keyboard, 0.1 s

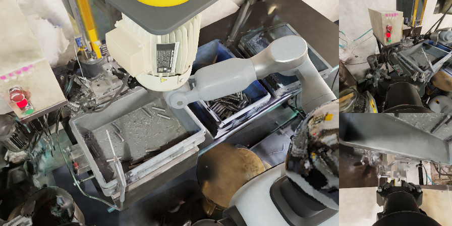R -197 855 729, -78 30 55, -58 -1 -82, 22. L -390 752 209, 1 58 82, 100 1 -2, 85. Camera 1031, 0 84 54, 100 0 0

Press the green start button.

R> d11 r5 s10 k1 l1 L> a2 f2 w21 i2 q1 x27
